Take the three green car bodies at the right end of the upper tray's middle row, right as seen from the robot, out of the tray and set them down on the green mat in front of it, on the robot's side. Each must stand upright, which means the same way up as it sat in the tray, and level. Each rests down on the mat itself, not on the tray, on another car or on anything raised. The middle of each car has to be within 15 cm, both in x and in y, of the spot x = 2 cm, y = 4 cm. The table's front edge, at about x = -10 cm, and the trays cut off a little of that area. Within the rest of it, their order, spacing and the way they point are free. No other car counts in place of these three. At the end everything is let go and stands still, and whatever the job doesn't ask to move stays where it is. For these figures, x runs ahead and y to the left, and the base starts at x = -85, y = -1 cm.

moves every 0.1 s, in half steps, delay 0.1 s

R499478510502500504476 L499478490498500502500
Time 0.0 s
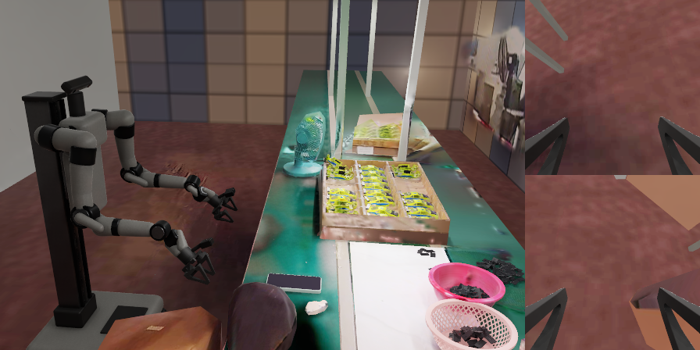C520 R457736625573565479490480403089e341684649 L470738763575566503486521403089e353684767

R494460523505498509476 L496456484497500506500
R498432536512496515489 L496424466491502513500
R495426545515494525500 L497406458488502517500
R498420551517494526500 L501390456488504515500
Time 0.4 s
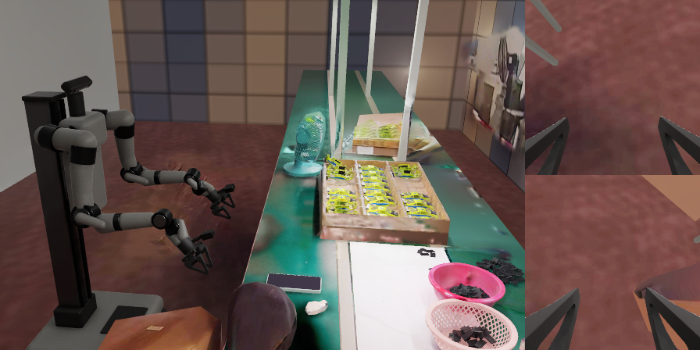C520 R455725630563576483492485401065e345682648 L467727758567574500484514402089e355683766

R500418554519494524500 L499394456488502517500
R498420557519494526500 L499398454486502518500
R498418555519494526500 L501394454486502516500
R503422542511496513500 L502406468491500509500
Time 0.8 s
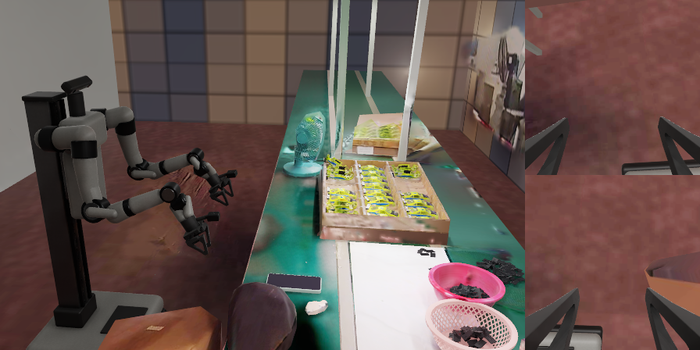C520 R453709640547588495497495400065e354676647 L466708748555583492481503402089e363679764

R505430530506498501500 L503420473
R496446515 L500432480
R490448515 L496432484
R496438521502496500500 L498424482
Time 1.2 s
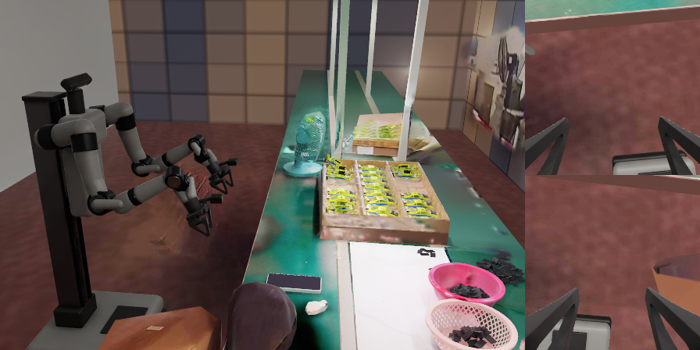C520 R454696645547588497498498400065e359668647 L466695743555583490481500402089e368672760

R494458517503500506500 L499448488
R492456521503500506500 L496448486
R494448523502498500500 L496438484500500502500
R492462517500500504500 L497454488
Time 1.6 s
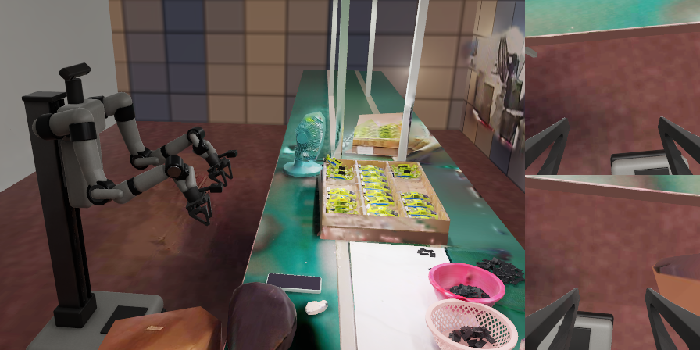C520 R454687649547588499499499400065e359658648 L465685740555583489481500402089e367663758

R492454519501502506500 L496450486
R494448523502496500500 L497440488
R490460517501500506500 L499454490
R492454517499502506500 L499450490
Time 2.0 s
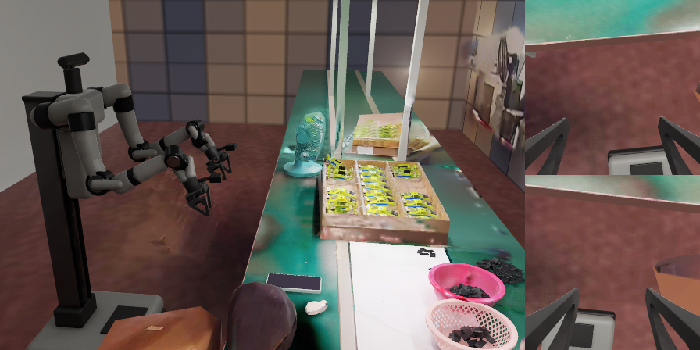C520 R454679651547588499499499400065e359650650 L465676736554583488480499402089e367654756

R494448523502498502500 L497440488500500502500
R490460519501500506500 L497452490
R490454519501502508500 L497450488
R492468517501500506500 L499464494e496460484
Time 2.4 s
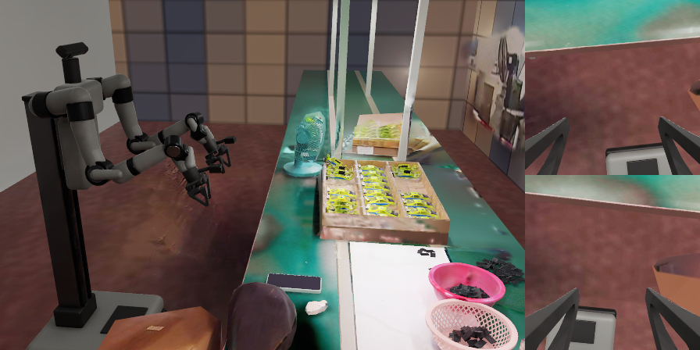C520 R453672654546589499499500400065e359643652 L464669734554583488480498402089e367646754

R493484509 L500478500e498478486
R494496503e496496500 L498492498e501494494
R494502503e496508498
R494506503e496512498 Le504506500
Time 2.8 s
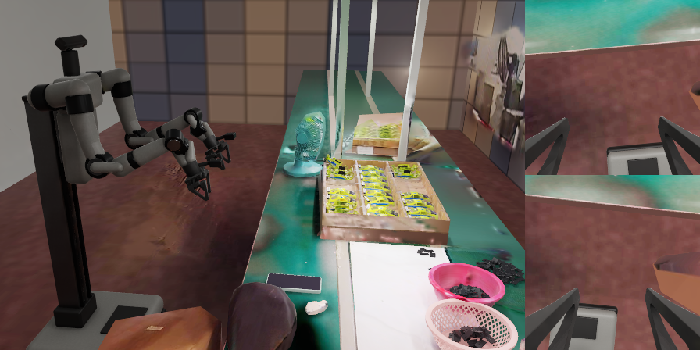C520 R453668655545589499499500400065e359637654 L464666734554584489481500402089e366641753

R494506503e496512498 L502496500e506506499
R494506503e496512498 L502496500e506506499
R496504502e496512498 Le506506499
Re498512498 Le506508499
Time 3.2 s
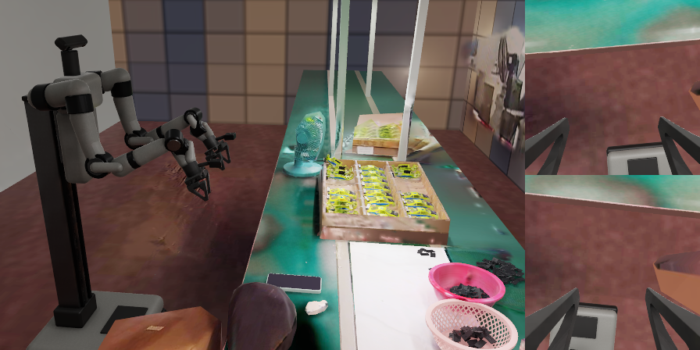C520 R453668655545589499499500400065e359637654 L464666734554584489481500402089e366641753

Re498512498 Le506508499
Re498512498 Le506508499
B504502500
B509503500
B514505500
B517506499
